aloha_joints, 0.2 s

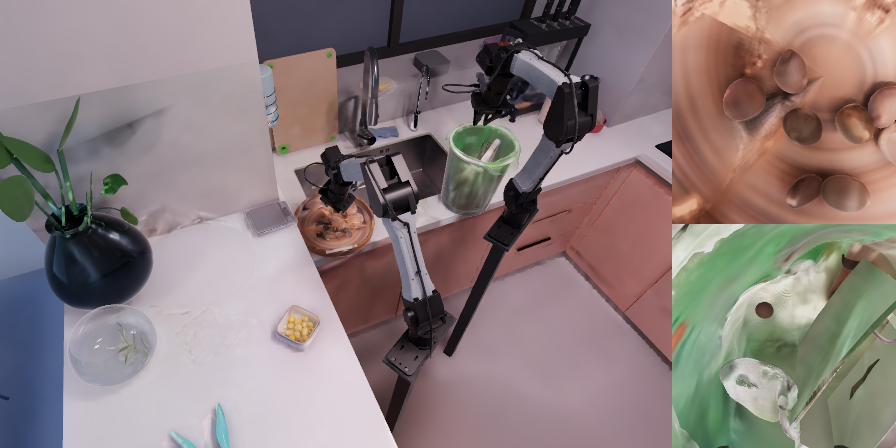R joints -30 81 78 -76 0 18, 236 -387 196, 17 -10 -98, -74 -67 -6, 29. L joints -24 133 95 -32 -2 61, 471 46 -10, 33 -11 -94, -94 -12 -32, 28. Camera -139 727 969, 43 -49 -76, -75 -66 0
[-0.425, 2.315, 1.659, -0.559, -0.038, 1.057, 0.29, -0.528, 1.410, 1.355, -1.321, 0.001, 0.312, 0.30]

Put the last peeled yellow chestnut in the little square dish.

[-0.471, 2.522, 1.929, -0.645, -0.005, 1.287, 0.29, -0.528, 1.410, 1.355, -1.321, 0.001, 0.312, 0.29]
